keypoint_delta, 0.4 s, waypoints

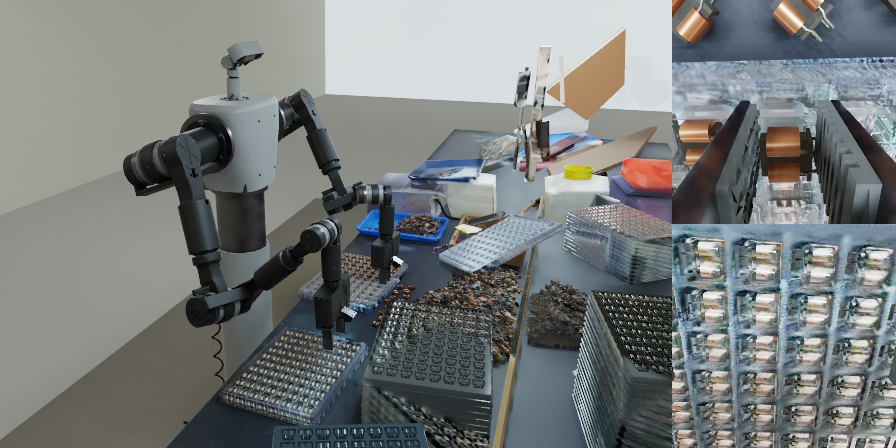R -4 777 1319, 3 100 -2, -35 -1 -94, 80. L 155 829 1761, -1 100 0, -45 0 -89, 20. Camera 874, 0 34 94, 100 0 0

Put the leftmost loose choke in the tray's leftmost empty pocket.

L498504501503500503497500493
